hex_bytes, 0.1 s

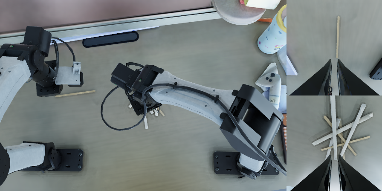R -1 813 179, -1 100 1, 89 0 46, 19. L -289 783 235, 3 100 1, 14 0 -99, 16. Camera 856, -2 97 25, 100 2 0

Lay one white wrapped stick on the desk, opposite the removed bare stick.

8018018258027FE7F5D0F800800800800800800D7F
